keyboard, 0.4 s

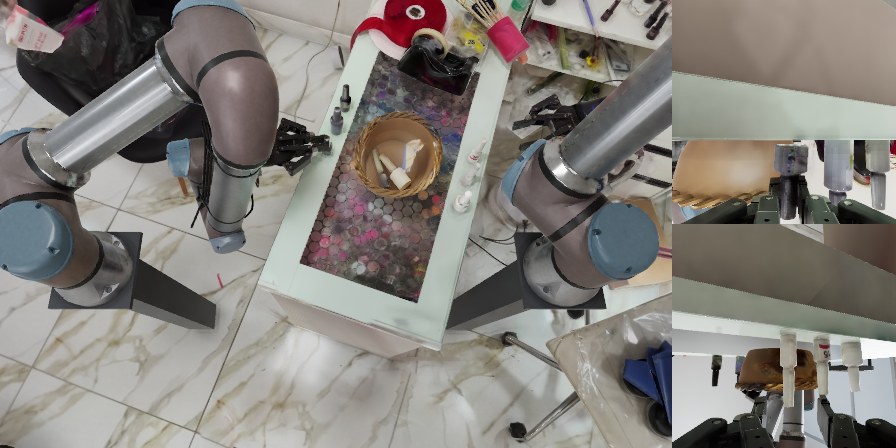R 396 814 477, -96 22 -17, 17 -1 -99, 45. L -22 851 481, 98 8 18, -18 2 98, 16. Camera 897, 1 95 33, 100 -1 0

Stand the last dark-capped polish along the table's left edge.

R> x1 L> z24
